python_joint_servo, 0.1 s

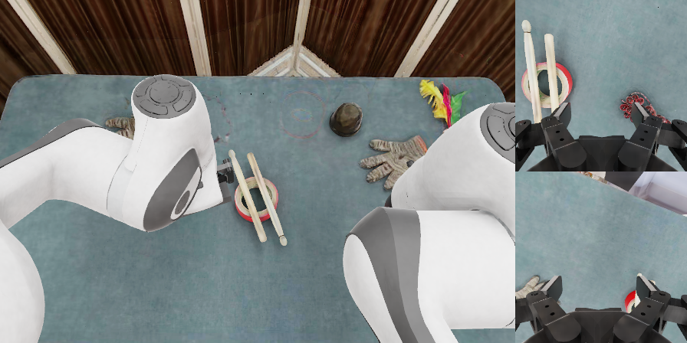R joints 5 -33 1 -150 1 117 116, 361 -214 287, -1 0 -100, -42 91 0, 85. L joints -3 -7 -15 -142 -1 134 93, 436 108 189, -1 2 -100, -41 91 3, 71. Camera 218 -18 852, 38 2 -92, 8 -100 1
right.servo_j([0.079, -0.575, 0.018, -2.622, 0.012, 2.041, 2.017])
right.gripper.move(0.085)
left.servo_j([-0.059, -0.118, -0.259, -2.470, -0.018, 2.336, 1.623])
left.gripper.move(0.071)

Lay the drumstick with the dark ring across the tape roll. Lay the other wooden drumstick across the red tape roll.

left.servo_j([-0.045, -0.402, -0.168, -2.614, -0.083, 2.214, 1.781])
left.gripper.move(0.085)
